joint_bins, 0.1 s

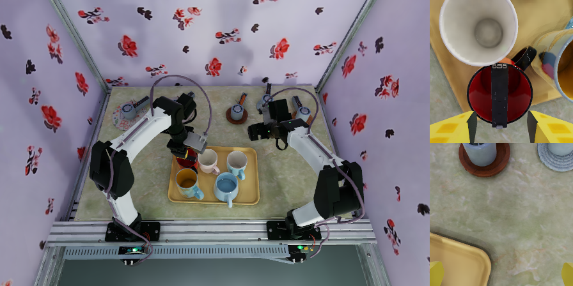R joints 14 86 62 -33 0 0, 371 -209 150, 54 14 -83, 25 -97 -1, 93. L joints -31 103 92 -77 11 79, 274 101 161, -8 -19 -98, -94 35 1, 41. Camera -168 2 960, 51 -1 -86, -1 -100 1

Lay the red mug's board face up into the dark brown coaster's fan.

128 128 128 128 128 128 255 128 128 120 136 128 128 98
